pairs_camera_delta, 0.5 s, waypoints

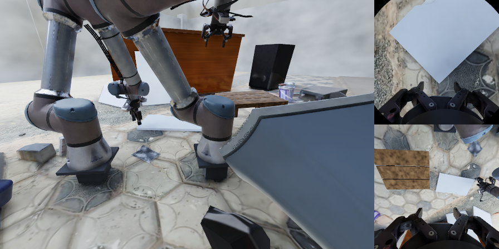R 146 -420 826, -5 60 79, -100 2 -8, 88. L -350 -11 1071, 1 91 42, 63 32 -70, 87. Camera 479, 0 -92 -40

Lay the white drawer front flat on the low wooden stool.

R: position x=+42 y=+53 z=+170 rotation rx=-15.6 ry=+13.3 rz=+18.8 | L: position x=+1 y=+0 z=+0 rotation rx=-0.1 ry=+0.0 rz=+0.0
